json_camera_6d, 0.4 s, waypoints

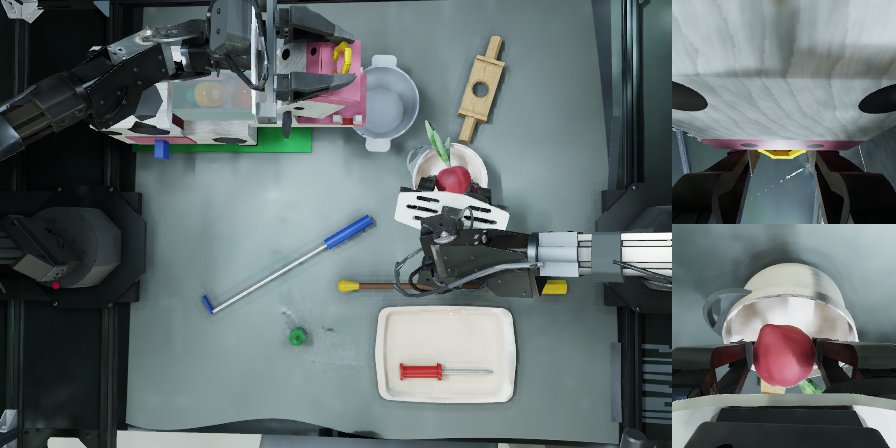R 179 -62 787, 20 -42 89, -97 -21 13, 46. L 12 -194 596, 100 1 4, 1 -100 5, 39. Camera 859, -5 -3 -100
{"right": {"position": [0.179, -0.062, 0.787], "rotation": [-0.131, 0.886, 0.445, -0.970, -0.206, 0.126], "gripper": 0.046}, "left": {"position": [0.012, -0.194, 0.596], "rotation": [-0.040, 0.048, 0.998, 0.011, -0.999, 0.049], "gripper": 0.039}}

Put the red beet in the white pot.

{"right": {"position": [0.185, -0.063, 0.801], "rotation": [-0.128, 0.883, 0.452, -0.970, -0.206, 0.128], "gripper": 0.041}, "left": {"position": [0.012, -0.194, 0.596], "rotation": [-0.046, 0.051, 0.998, 0.018, -0.999, 0.051], "gripper": 0.033}}
